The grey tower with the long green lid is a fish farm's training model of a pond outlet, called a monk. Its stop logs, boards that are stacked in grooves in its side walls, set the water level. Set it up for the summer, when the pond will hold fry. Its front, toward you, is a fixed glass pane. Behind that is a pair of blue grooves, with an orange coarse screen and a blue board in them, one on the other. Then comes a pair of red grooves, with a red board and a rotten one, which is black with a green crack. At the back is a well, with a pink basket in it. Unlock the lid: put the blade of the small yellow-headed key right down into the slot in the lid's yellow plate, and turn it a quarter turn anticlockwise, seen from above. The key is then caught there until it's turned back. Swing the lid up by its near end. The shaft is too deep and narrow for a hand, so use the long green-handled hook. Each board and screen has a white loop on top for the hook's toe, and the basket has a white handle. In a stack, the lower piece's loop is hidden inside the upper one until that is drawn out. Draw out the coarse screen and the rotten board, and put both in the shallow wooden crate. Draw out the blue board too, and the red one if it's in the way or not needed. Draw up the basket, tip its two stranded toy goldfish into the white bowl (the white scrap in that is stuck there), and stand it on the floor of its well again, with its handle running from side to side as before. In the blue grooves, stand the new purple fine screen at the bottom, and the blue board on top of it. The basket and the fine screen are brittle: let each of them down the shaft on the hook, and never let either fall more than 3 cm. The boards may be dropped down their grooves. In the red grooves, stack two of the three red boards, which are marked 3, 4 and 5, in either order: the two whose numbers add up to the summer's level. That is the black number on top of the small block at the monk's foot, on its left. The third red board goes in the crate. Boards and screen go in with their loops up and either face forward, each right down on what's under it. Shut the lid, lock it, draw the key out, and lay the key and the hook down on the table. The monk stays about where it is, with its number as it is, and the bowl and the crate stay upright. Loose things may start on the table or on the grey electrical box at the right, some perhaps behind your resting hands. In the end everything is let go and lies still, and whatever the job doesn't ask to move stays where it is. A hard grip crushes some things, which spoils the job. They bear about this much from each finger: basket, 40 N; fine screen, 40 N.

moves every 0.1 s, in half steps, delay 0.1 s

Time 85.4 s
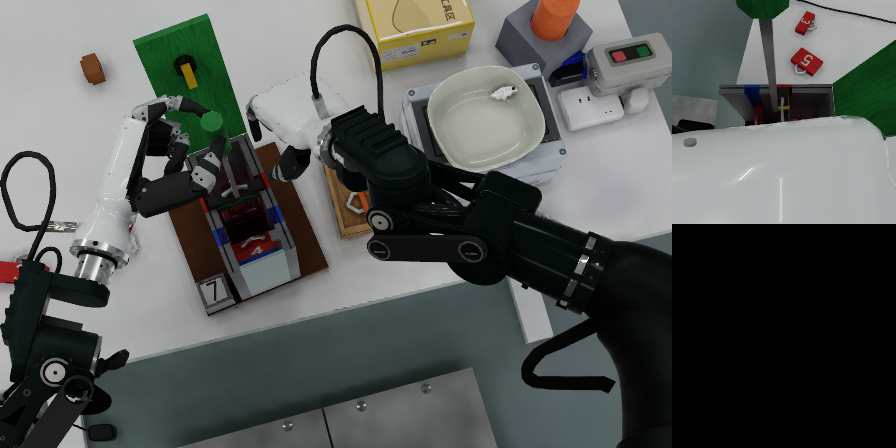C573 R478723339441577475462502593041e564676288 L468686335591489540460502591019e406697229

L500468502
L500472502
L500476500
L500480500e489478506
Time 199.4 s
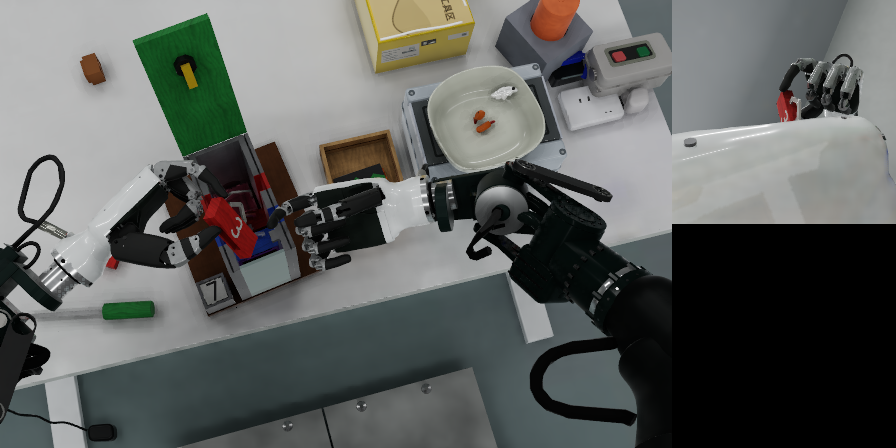C573 R484716318423437489436575518042e571687282 L468702318594471482516493598029e407697230

R499496504 L502496500
hold
hold
hold
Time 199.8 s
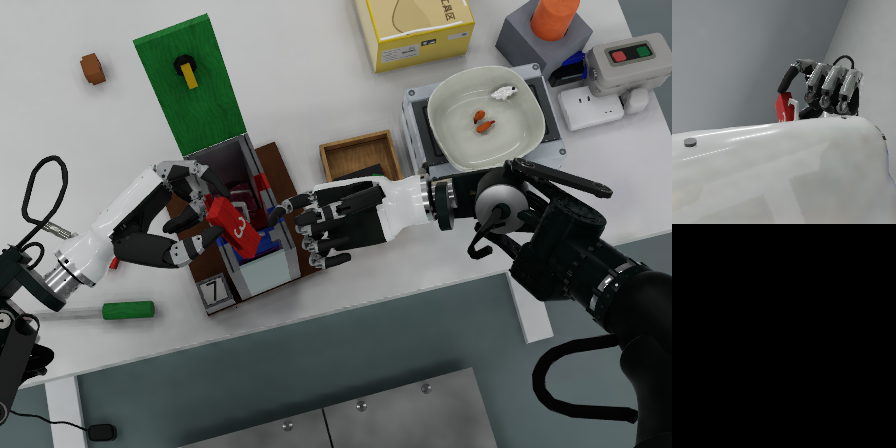C573 R484716318423437489436575518042e571686283 L469702318594470482516493598029e407698230

hold
hold
hold
R490498492485502505500
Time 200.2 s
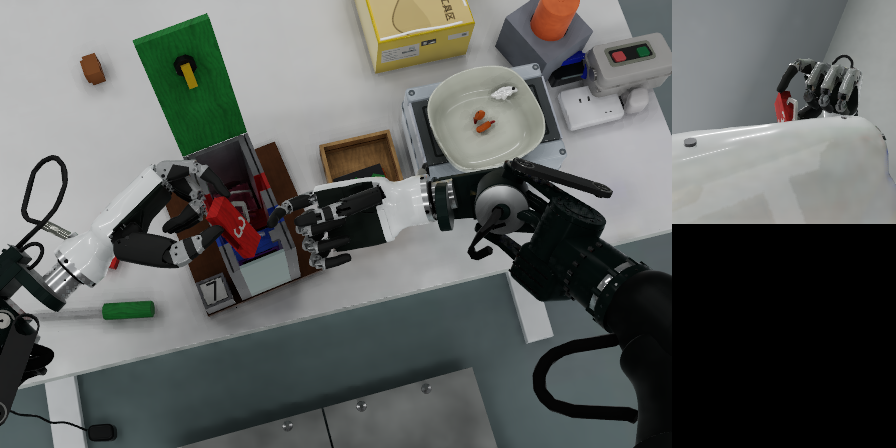C573 R484716318423437489436575518042e571686283 L469701318594470482516493598029e407698230

R481498484471506510500
R477500474467506511500
R477500473465506511500
R479500475467506511500
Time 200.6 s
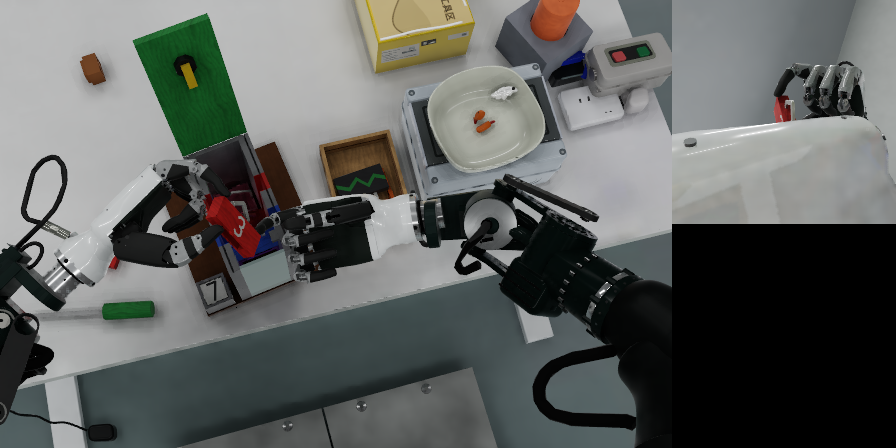C573 R481715316427432505432573507042e571688282 L469701318594470482516493598029e407698230

R482500480473506510500
R485500484478504507500e498502500
R492500490487502503500e497494505
R486488497
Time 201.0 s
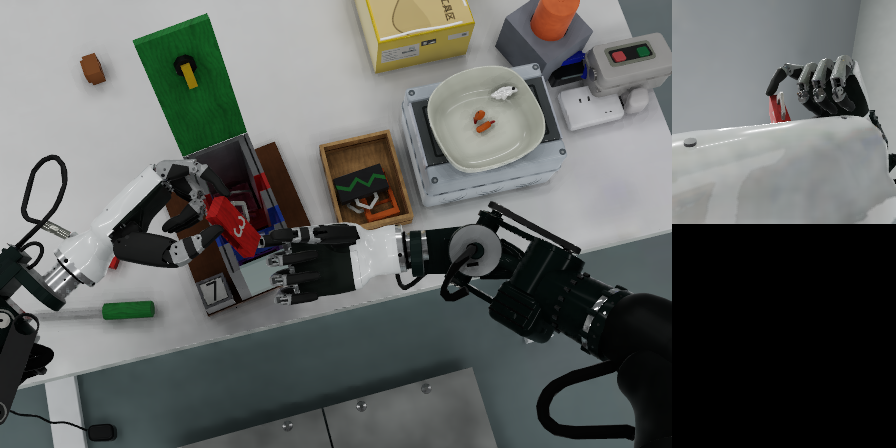C573 R477715313432430520428569497042e572690280 L469701318594470482516493598029e407698230

R481478504498500502500
R487484503498500502460
R494492499500500502460
R498500498500500500492
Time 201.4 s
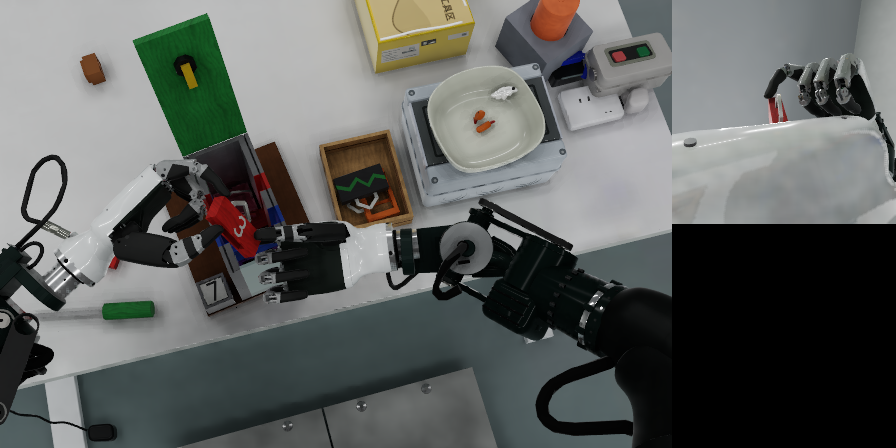C573 R475712313432430521427569496013e571689281 L469701318594470482516493598029e407698230

R498500498500500500492
R498500498500498500492
hold
hold
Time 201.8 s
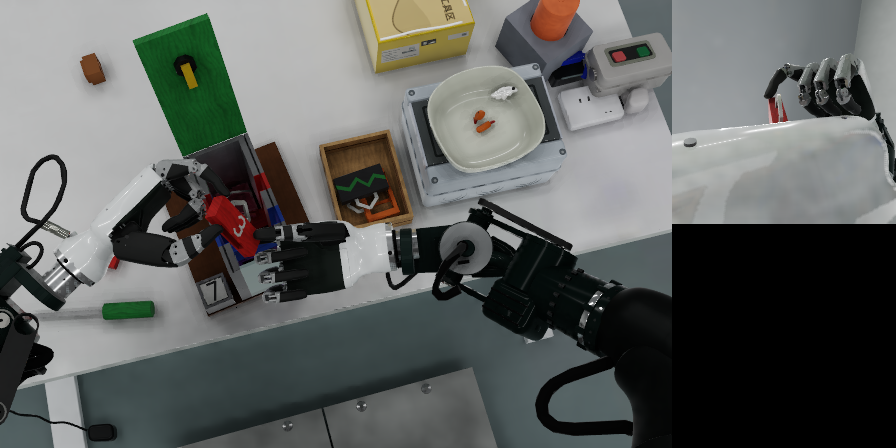C573 R475712313432430521427569496013e571689281 L469701318594470482516493598029e407698230

hold
hold
L500500500500500500530
L500500500500500500530
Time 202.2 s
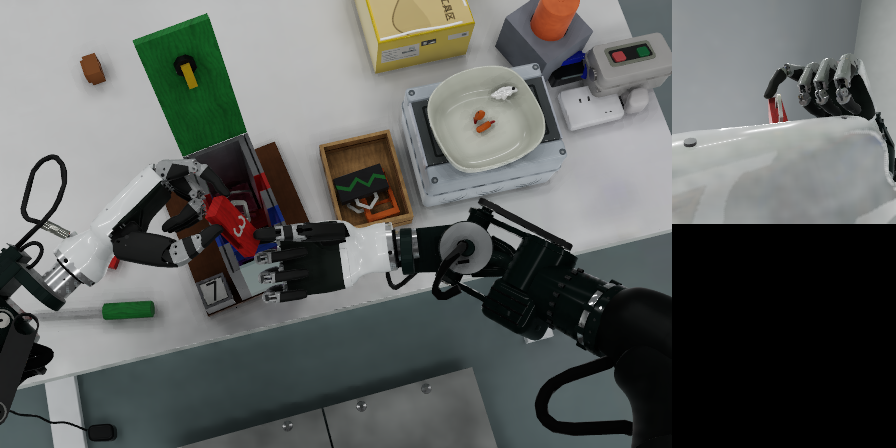C573 R475712313432430521427569496013e571689281 L469701318594470482516493598031e407698230

L500500500500500500520
L500500500500500500505
hold
hold
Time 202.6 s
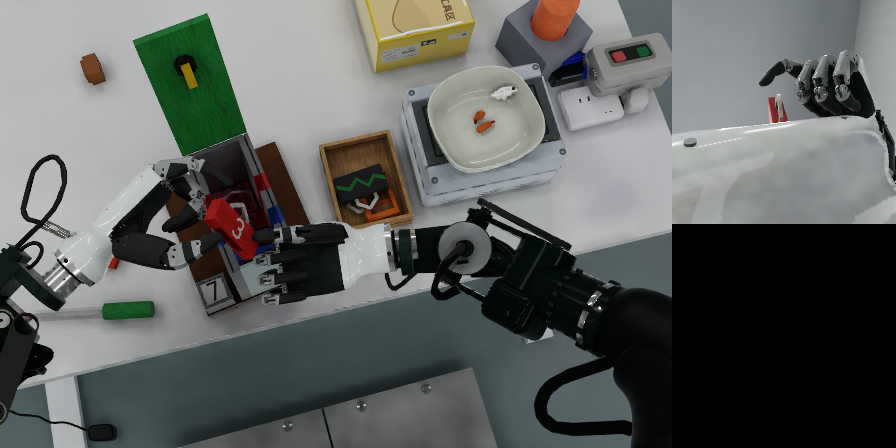C573 R475712313432430521427569495013e570689281 L469701318594470482516493598049e407697230

hold
L481478502
L462454506
L466460507
R506474501513504495492 L467496509504500517506
R512448501529506488492 L461520510507500532506
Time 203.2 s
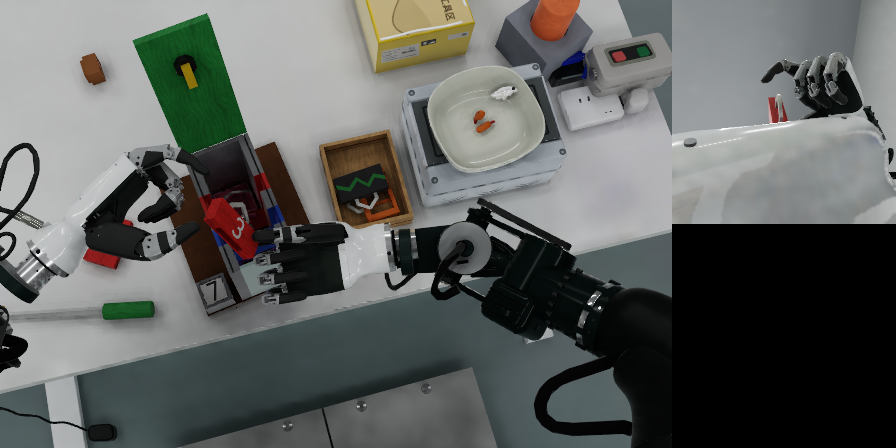C573 R475711313432430520428569497013e572688282 L463696319594472482517493598049e405694230

R520432500536504485492 L456532513508498539507
R522434503534504485492 L465544511507500541506
R520434502534504485492 L469550510507500541508
R520434502536504485492 L467546511508500539506e498486508
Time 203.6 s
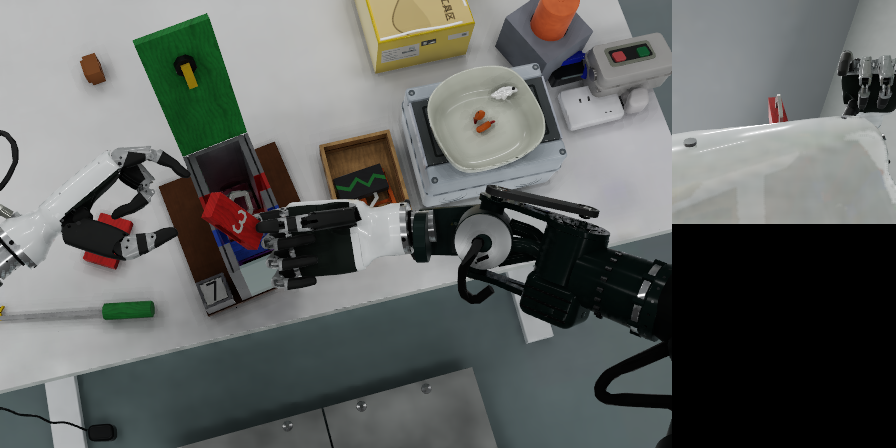C573 R477699312425434507435575516013e581677284 L457704321598499481519492598055e402689232

R520434502536504485492 L467548511508500539507e499490506
R518436502536506485492 L471544512508498537506
R516442503536506487492 L473546510508500539508
R513448505536504487492 L470548508508500539506
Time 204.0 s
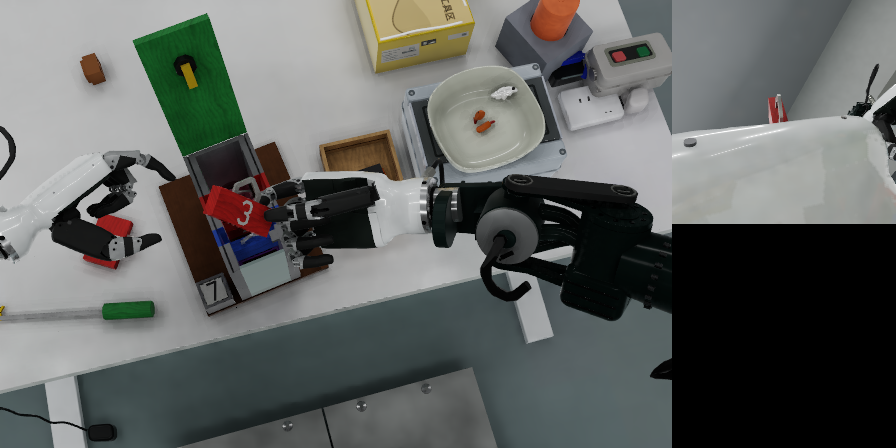C573 R480688312418443494445575537013e588666284 L451715323594528482521493597060e402686233

R510460508536504485492 L469548510508500539507
R508466508536504485492 L470550508508500539506
R506480510534504487492 L471548510508500539507
R503490513534504487492 L472550508507500541506
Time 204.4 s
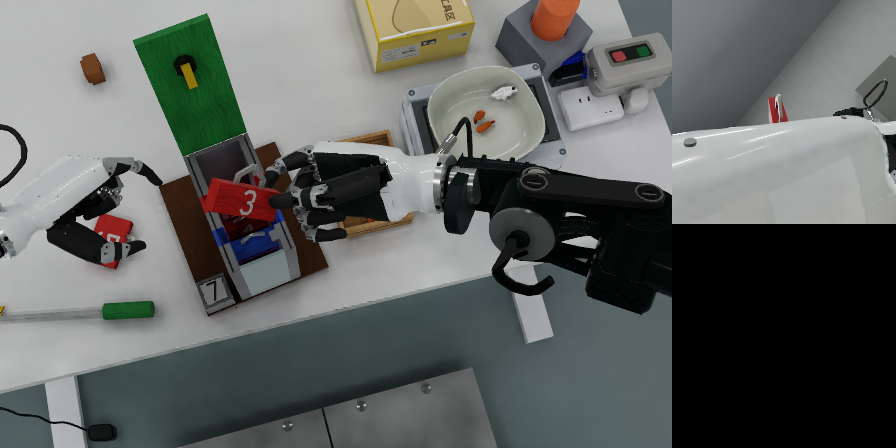C573 R482681313413454483453568557013e591658284 L445725325582554484523493597066e401683234

R500506516534506485492 L472548508507500541507
R499514516534506485492 L472548508508500539506
R494532517534504485492 L472550508508500539507
R489542520534502487492 L472550506508500539506
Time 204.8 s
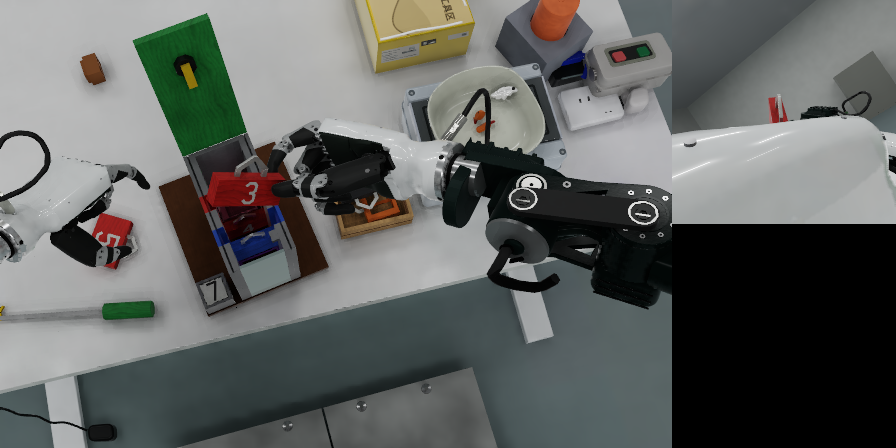C573 R482683317408469477463556574013e590656284 L439736327563577488525495597071e400682234

R487556524530504486492 L476546507506500536508
R485564523527504488492 L478546505505500534506
R487550513518502492492 L489532504503502523500
R487552513516502491492 L491528504504502519505
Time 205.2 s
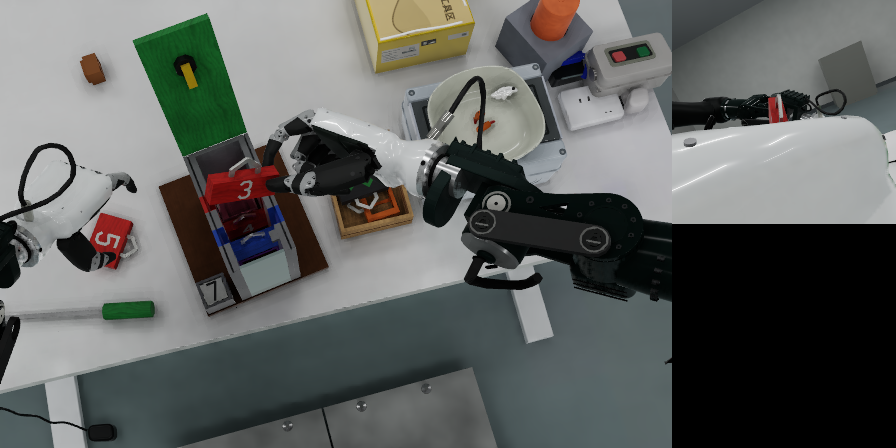C573 R480693322405483474470541586013e585658287 L433746328542590491525497597077e401683234

R487562520523502491492 L484534507507500526505
R486564517521502490492 L489536504505500526500
R484564517519502490492 L491538502503502523506
R484568519521502490492 L487540503505502526506
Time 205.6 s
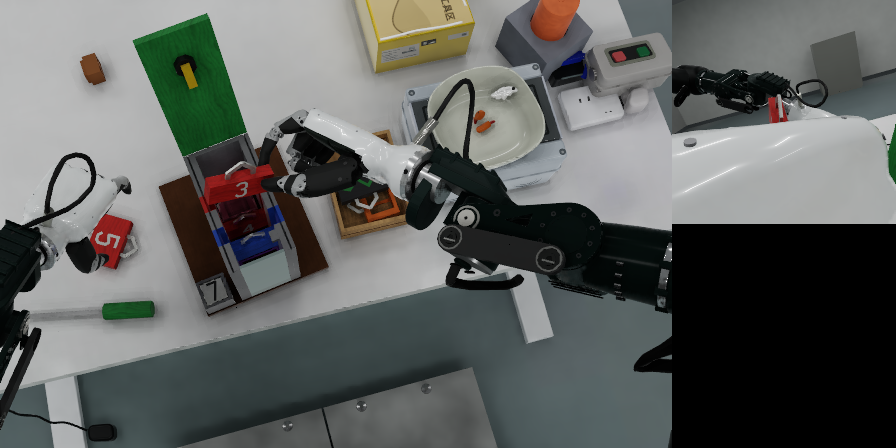C573 R478705327404494474474529592013e579663288 L429752330525597495526498597081e402684235

R486564517521502490492 L485538503505500524500
R484566517521504490492 L487538501503500523506
R484566519521504490492 L485540503503500525505
R485564513516502491492 L489536502503502523500
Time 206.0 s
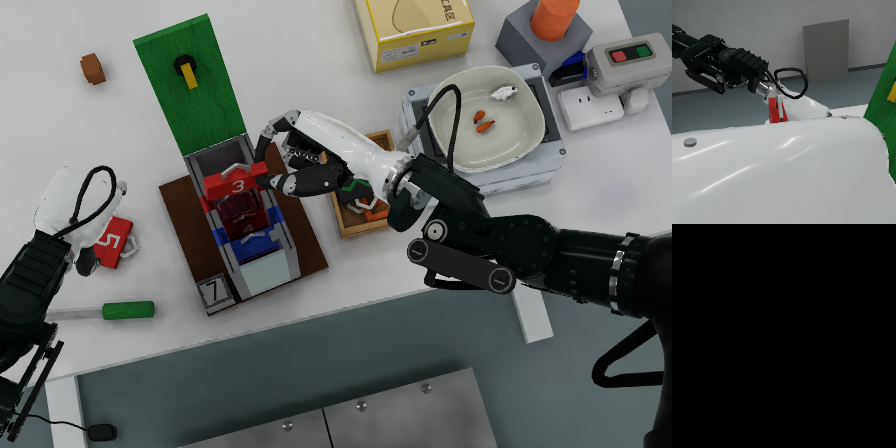C573 R475717332403505477478514596013e572670289 L425759331507600499526499596085e404686237

R489538504509500496492 L496524501503502513500
R491532504509500496492 L498516500502500509500
R494532509511502494492 L496514499500498508500
R492534507509502496492 L498514498499500506500
